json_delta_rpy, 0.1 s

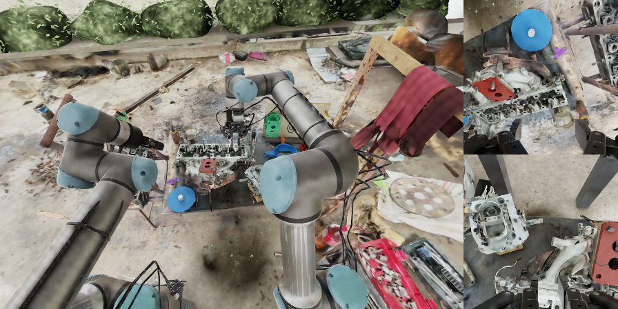R 578 -30 247, -32 3 -95, -4 100 5, 27. L 480 284 376, 48 -22 -85, 42 91 0, 66. Camera -43 26 924, 63 -4 -77, -8 -100 -2

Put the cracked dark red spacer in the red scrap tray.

{"right": {"position": {"x": -3.3, "y": 20.2, "z": -7.4}, "rotation": {"roll": -0.6, "pitch": 0.6, "yaw": -1.4}, "grip": 0.30}}
